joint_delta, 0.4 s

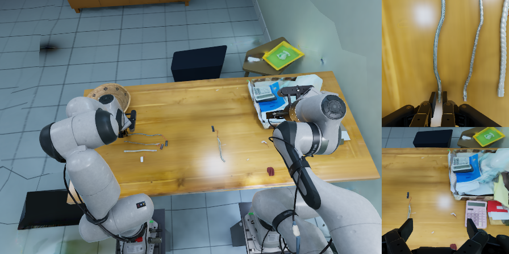R joints -2 -64 -9 -163 -5 128 -6, 351 -356 396, 48 1 -88, 1 -100 -1, 89. L joints 17 27 -5 -130 7 157 98, 520 403 18, -1 1 -100, -100 6 1, 16. Camera -130 39 1227, 48 -2 -88, -7 -100 -2

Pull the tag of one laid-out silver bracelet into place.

L504459494480492479504508
